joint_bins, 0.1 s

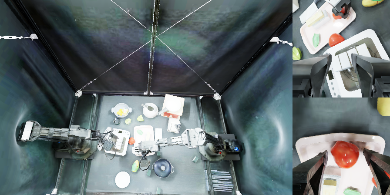R joints 3 38 -14 1 66 -90, -32 33 17, -1 -2 -100, -8 100 -2, 61. L joints 3 -44 67 -7 24 46, 10 218 135, -2 -67 -74, -79 46 -39, 30. Camera -227 52 1259, 45 -3 -89, 1 -100 3

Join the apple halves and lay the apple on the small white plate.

128 128 127 128 129 128 240 129 128 128 127 128 130 91
